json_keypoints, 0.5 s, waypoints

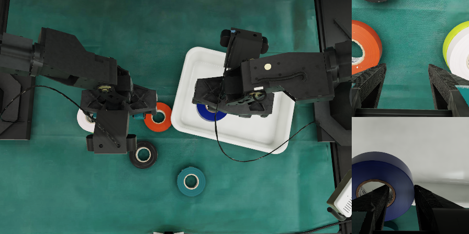R -19 -123 102, 0 -1 -100, -19 -98 1, 24. L -32 101 66, -14 -1 -99, -1 100 -1, 43. Camera -137 3 676, 16 -3 -99, 1 -100 3
{"right": {"points": [-19.5, -122.6, 221.7, -15.2, -101.7, 101.6, -23.5, -145.1, 101.9]}, "left": {"points": [-14.9, 102.2, 185.1, -32.0, 132.0, 65.9, -31.4, 69.4, 66.6]}}

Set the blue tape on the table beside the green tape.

{"right": {"points": [-162.0, -182.0, 200.5, -160.5, -168.1, 80.3, -165.5, -197.4, 80.6]}, "left": {"points": [-24.5, 55.3, 178.8, -22.5, 86.2, 58.6, -31.0, 23.4, 59.0]}}
